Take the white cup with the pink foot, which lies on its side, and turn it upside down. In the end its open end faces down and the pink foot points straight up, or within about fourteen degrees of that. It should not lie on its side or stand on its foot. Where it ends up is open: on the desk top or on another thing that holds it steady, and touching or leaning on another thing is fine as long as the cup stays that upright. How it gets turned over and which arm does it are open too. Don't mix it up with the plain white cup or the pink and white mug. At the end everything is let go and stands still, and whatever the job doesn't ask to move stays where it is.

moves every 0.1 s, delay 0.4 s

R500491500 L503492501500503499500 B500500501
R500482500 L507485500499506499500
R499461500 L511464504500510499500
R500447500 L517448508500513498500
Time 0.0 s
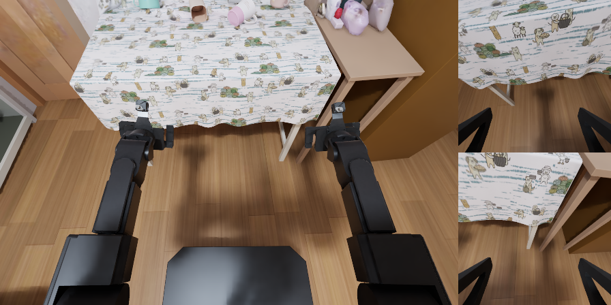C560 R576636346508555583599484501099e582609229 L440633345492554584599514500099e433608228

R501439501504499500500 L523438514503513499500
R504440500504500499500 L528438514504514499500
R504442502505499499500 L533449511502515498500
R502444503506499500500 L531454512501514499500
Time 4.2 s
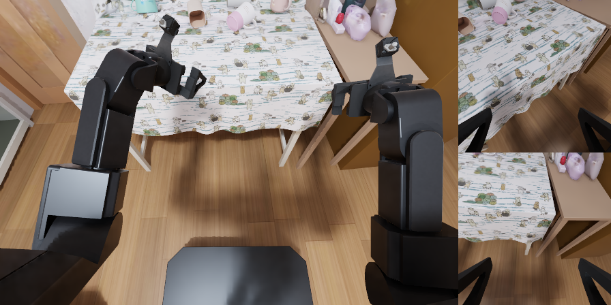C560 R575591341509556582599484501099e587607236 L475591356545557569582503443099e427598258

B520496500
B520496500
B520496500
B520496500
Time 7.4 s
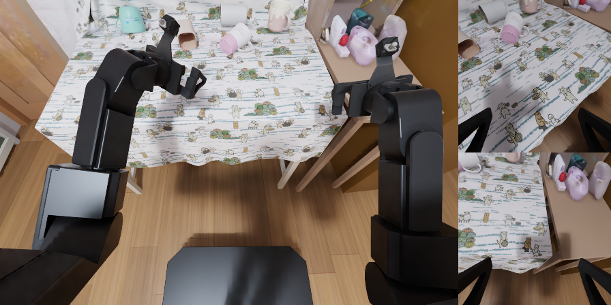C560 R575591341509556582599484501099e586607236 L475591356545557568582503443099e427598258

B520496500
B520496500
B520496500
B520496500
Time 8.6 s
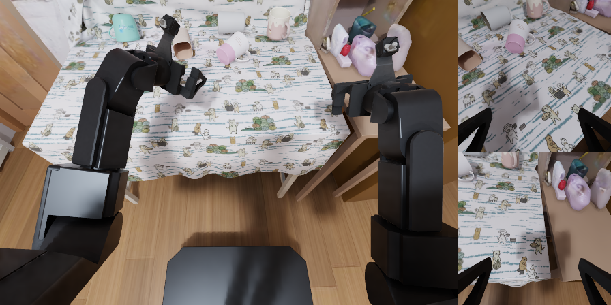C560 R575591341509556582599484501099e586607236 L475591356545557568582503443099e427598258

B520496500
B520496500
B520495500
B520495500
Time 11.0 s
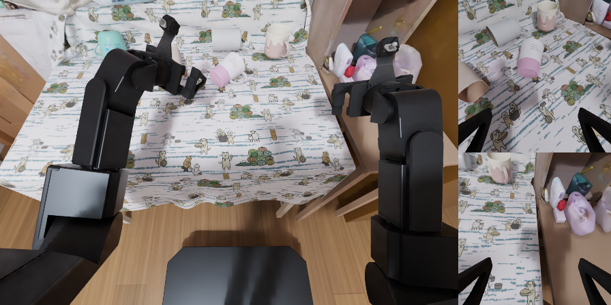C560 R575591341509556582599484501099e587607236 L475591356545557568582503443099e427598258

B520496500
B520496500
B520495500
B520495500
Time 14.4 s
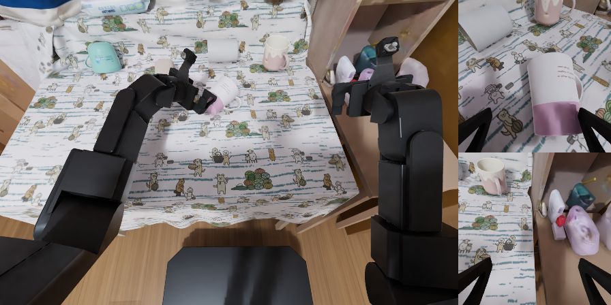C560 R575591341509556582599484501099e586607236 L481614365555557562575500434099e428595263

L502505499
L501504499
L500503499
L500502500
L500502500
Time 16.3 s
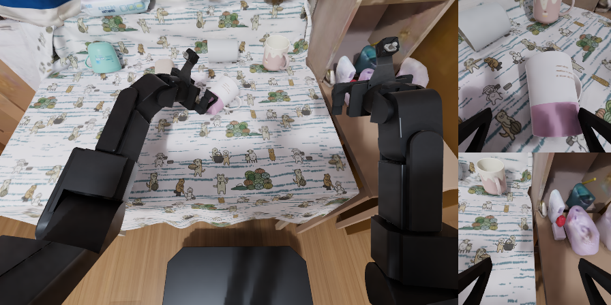C560 R575591341509556582599484501099e586607236 L482616363554560559574500433099e428596262

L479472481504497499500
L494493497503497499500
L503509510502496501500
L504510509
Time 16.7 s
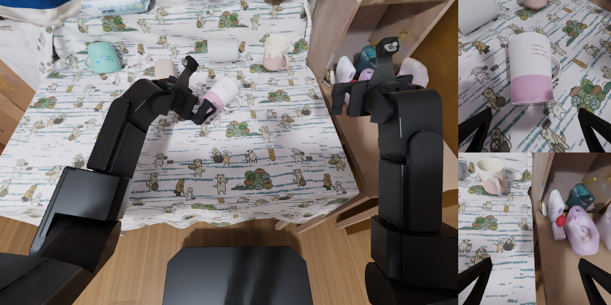C560 R575591341509556582599484501099e586607236 L479611350551566555574498433099e426599255

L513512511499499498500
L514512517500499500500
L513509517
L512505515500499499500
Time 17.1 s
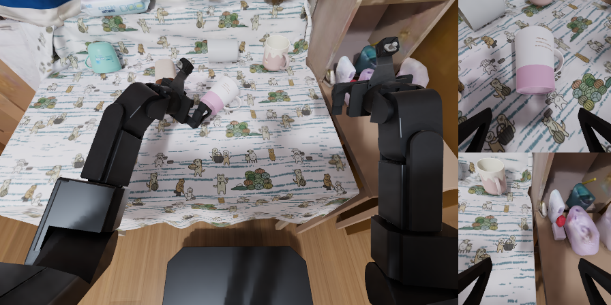C560 R575591341509556582599484501099e586607236 L479614350548567557577500436099e427600253

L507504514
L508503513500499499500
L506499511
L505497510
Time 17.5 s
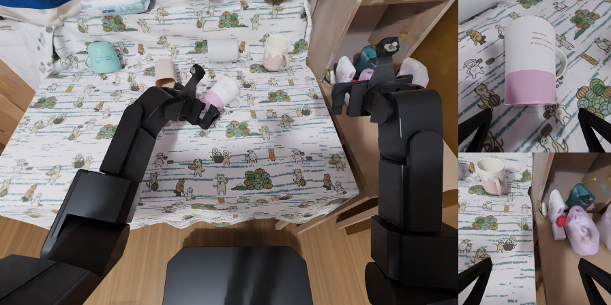C560 R575591341509556582599484501099e586607236 L483621354546569557578500437099e431600256

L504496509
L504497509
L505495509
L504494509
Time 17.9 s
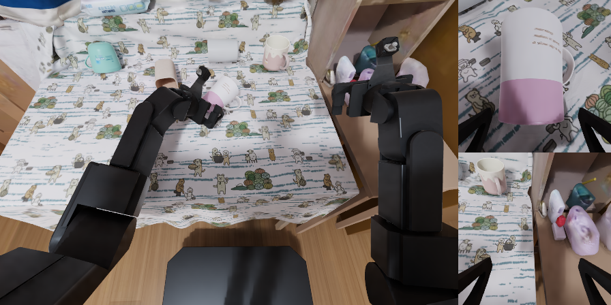C560 R575591341509556582599484501099e586607236 L485625357545570556578499438099e433599259

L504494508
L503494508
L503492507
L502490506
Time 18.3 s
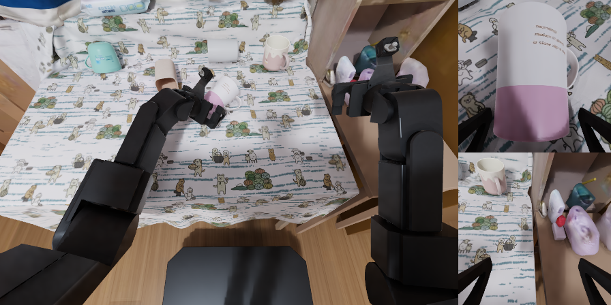C560 R575591341509556582599484501099e586607236 L487627359545570555578499438099e434599261

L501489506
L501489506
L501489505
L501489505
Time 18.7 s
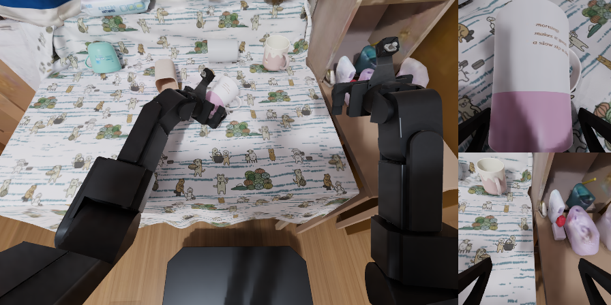C560 R575591341509556582599484501099e586607236 L487629360545570555578499438099e435599262

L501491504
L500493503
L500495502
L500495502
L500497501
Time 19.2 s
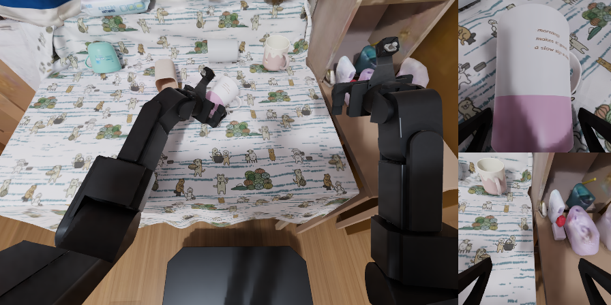C560 R575591341509556582599484501099e586607236 L487628360546569556578499438099e435598262

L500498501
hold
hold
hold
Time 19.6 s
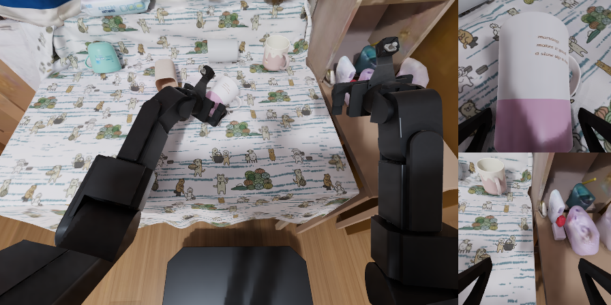C560 R575591341509556582599484501099e586607236 L488627361546569557578499438099e435598262

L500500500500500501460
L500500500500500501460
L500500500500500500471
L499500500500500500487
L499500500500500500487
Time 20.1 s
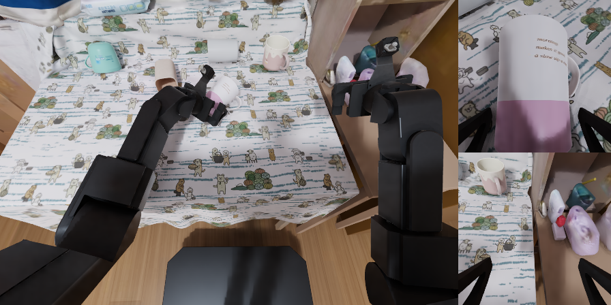C560 R575591341509556582599484501099e586607236 L488626361546568557578499438084e435598262

L500501500500500500487
L500498500
L499496500500500501490
L500490500501503504490
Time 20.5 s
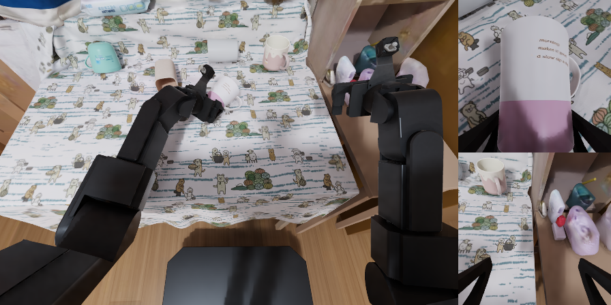C560 R575591341509556582599484501099e586607236 L488626361546568557578499438069e435598262

L500485501502506506490
L499480504505509510490
L497482503506512514490
L491486501506513516490
L488488502505512517490
L489489502505512517490
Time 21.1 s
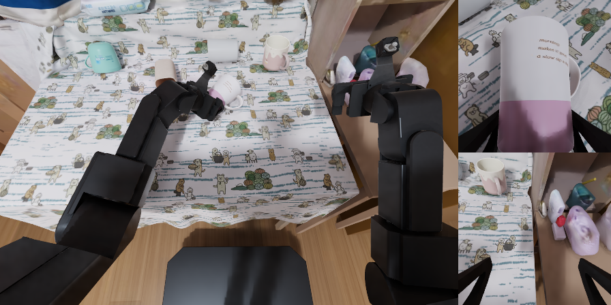C560 R575591341509556582599484501099e586607236 L490620361545571554571508430069e433596266

L492488503506513516490
L490489503505513516490
L488491503505512517490
L487492504505512517490
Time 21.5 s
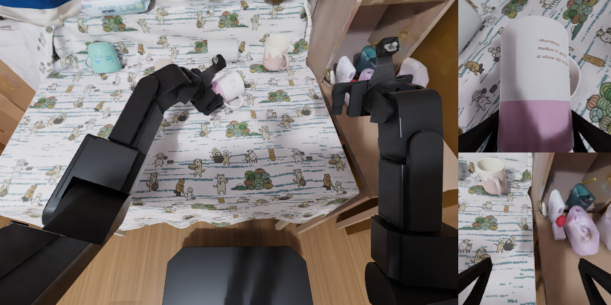C560 R575591341509556582599484501099e586607236 L489616361540576551556524421069e430590271

L488493503505513517490
L487494505505512517490
L487495504504512516490
L486497504504512517490
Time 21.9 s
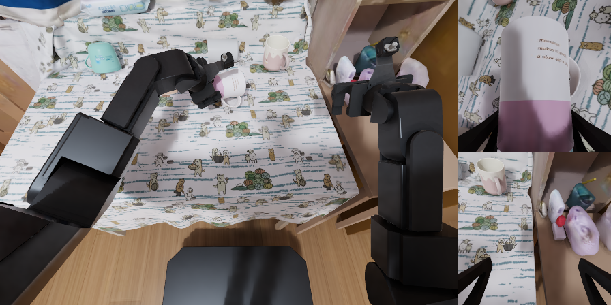C560 R575591341509556582599484501099e586607236 L488611362534580549533539414069e426583278

L484498505504511517490
L484499505504511516490
L484500505504511517490
L484501505504511517490
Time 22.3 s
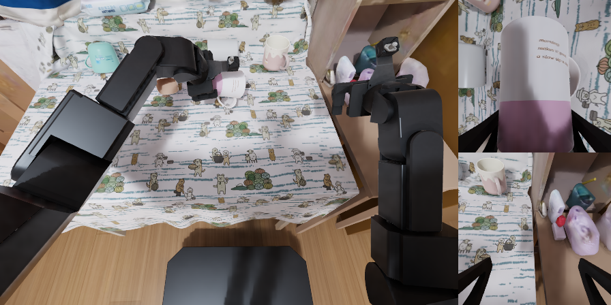C560 R575591341509556582599484501099e586607236 L487607363525583550506550413069e424575285

L484501505504512516490
L483502504504512517490
L482502504504511517490
L485502503504511517490
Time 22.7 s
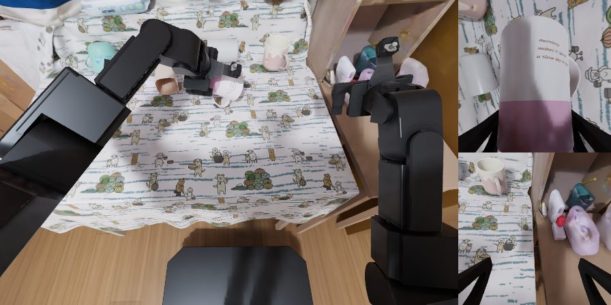C560 R575591341509556582599484501099e586607236 L486605365517584552479554419069e423567290

L486501504504512517490
L487502503504512516490
L485502503505512517490
L485505501504512517490
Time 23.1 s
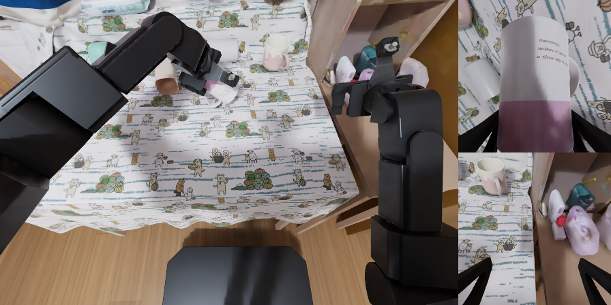C560 R575591341509556582599484501099e586607236 L483604367508584554454551428069e423558295

L486506501504512517490
L486506501504512516490
L486507501504512516490
L485508501504512517490
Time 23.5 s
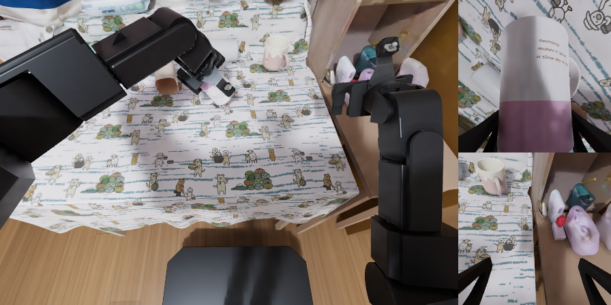C560 R575591341509556582599484501099e586607236 L482604368501581559431543442069e424549299

L486510501504512517490
L488511500504512516490
L491511499504512516490
L492508498502507510490
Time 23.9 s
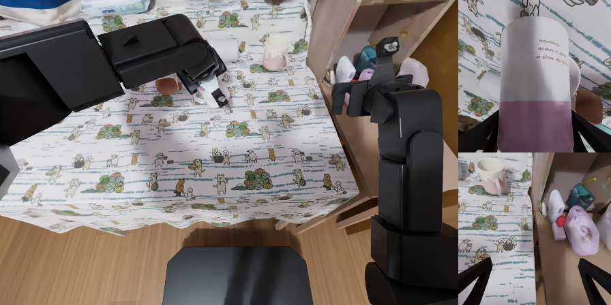C560 R575591341509556582599484501099e586607236 L481606369496577564414529459069e426542302

L496507498502507510490
L499507499503511512490
L500507498502508509490
L499506498501505507490
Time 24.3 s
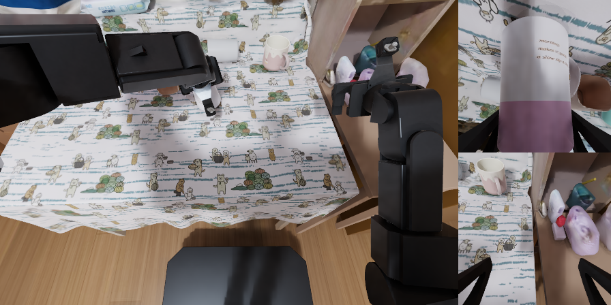C560 R575591341509556582599484501099e586607236 L477609369491572569405514473069e428537304

L498507499501505506490
L498506499501503505490
L497505499
L498503499
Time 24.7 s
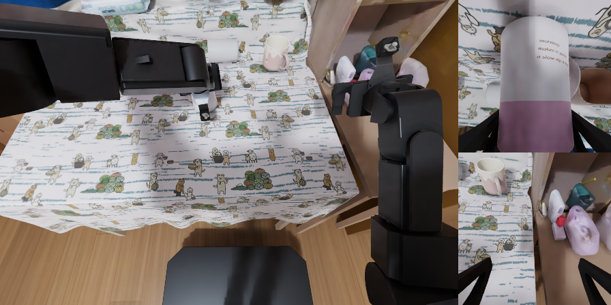C560 R575591341509556582599484501099e586607236 L478610370490569572401503484069e431535305

L497503500
L496504500
L496503500
L497503500
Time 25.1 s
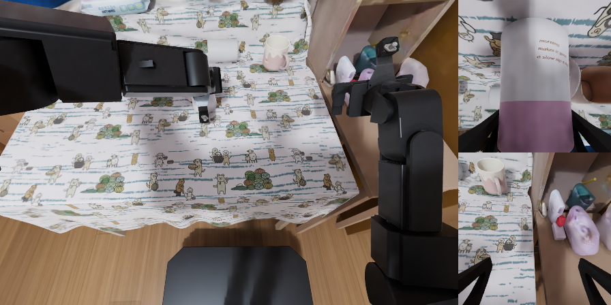C560 R575591341509556582599484501099e586607236 L478611369491568573401501487069e432534306

L497503499
L497503500
L497503499
L497502500
L498502499
L498502500
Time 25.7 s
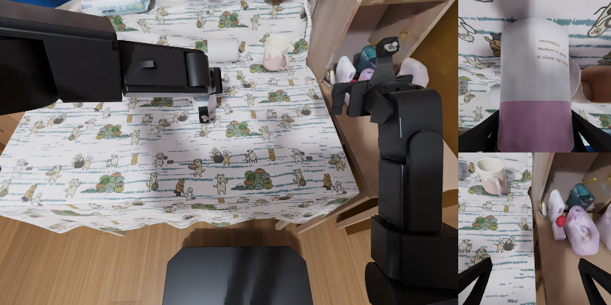C560 R575591341509556582599484501099e586607236 L478611369490567573401500487069e432534306

L498502500
L498502500
L498501500
hold
L498501500
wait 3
L499501500500500500524
L499501500500500500524
L500500500500500500518
L503499500
L503499500
L502499500
L502499500
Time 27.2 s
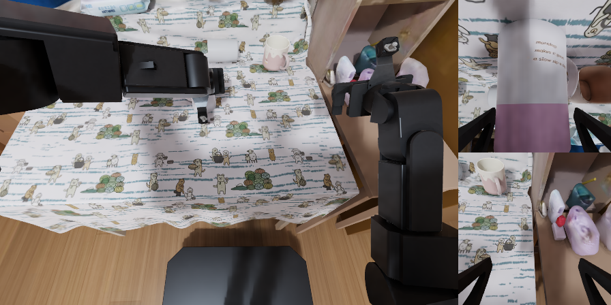C560 R575591341509556582599484501099e586607236 L477612369489567573401499487091e432534306

L503487495500500499509
L503475490500500499509
L507461484500502497506
L507446486502501497500
L507448488502501497500
L510457488501502496500
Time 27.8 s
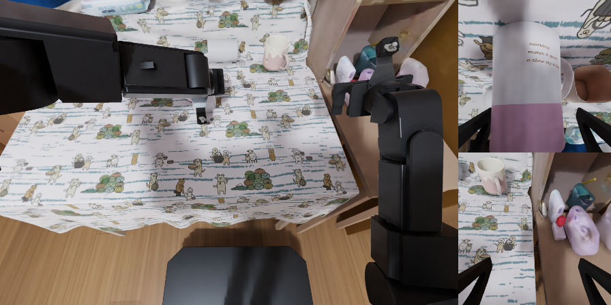C560 R575591341509556582599484501099e586607236 L477611366487569571401496486098e431533306

L506474492501501497500
L503484499502501497500
L501492501
L500492501
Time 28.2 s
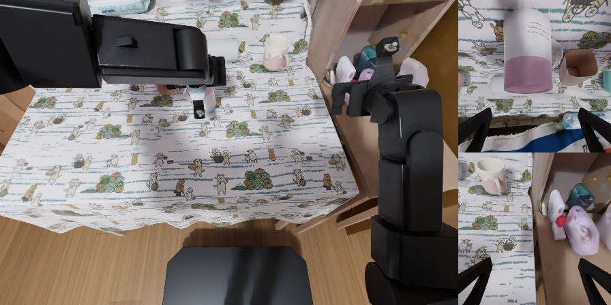C560 R575591341509556582599484501099e586607236 L478596360488569571401496486099e427527305

L500492502
L500492502
L500492502
L501494501
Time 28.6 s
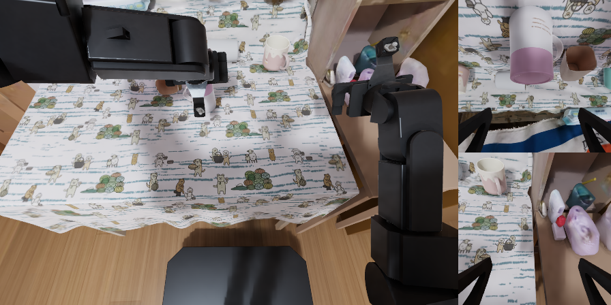C560 R575591341509556582599484501099e586607236 L478594360489568572401497487099e426525305

L501498500
hold
hold
hold
hold
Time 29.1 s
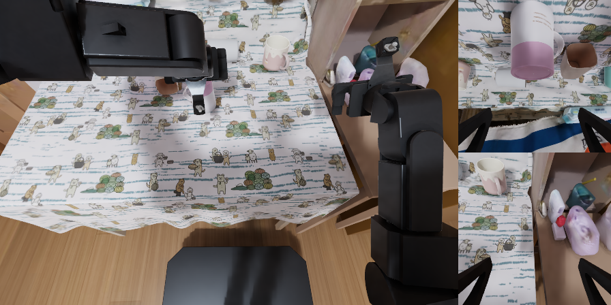C560 R575591341509556582599484501099e586607236 L478592360490568573401499487099e425524305

hold
hold
hold
hold
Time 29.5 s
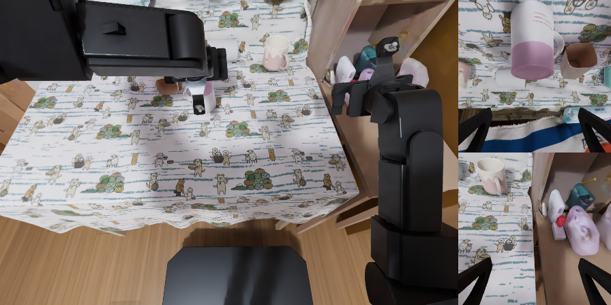C560 R575591341509556582599484501099e586607236 L478592360490568573401499487099e425524305

hold
hold
hold
hold
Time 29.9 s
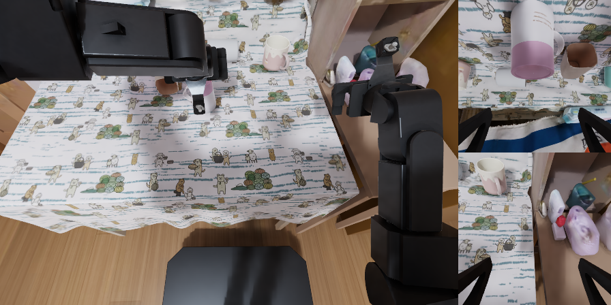C560 R575591341509556582599484501099e586607236 L478592360490568573401499487099e425524304

done
